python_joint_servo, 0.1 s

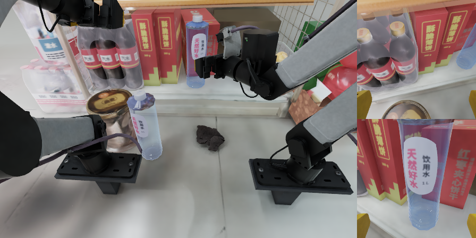R joints 35 73 16 50 4 1, 305 -52 159, 85 51 -14, 51 -86 -1, 93. L joints 14 41 58 -50 23 14, 235 246 295, 85 -18 -50, -21 -98 0, 93. Camera -264 5 410, 74 8 -67, 8 -100 -4
right.servo_j([0.606, 1.279, 0.271, 0.870, 0.067, 0.014])
right.gripper.move(0.093)
left.servo_j([0.252, 0.714, 1.016, -0.881, 0.396, 0.246])
left.gripper.move(0.093)

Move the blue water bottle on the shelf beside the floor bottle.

right.servo_j([0.592, 1.283, 0.303, 0.866, 0.065, -0.001])
right.gripper.move(0.094)
left.gripper.move(0.094)
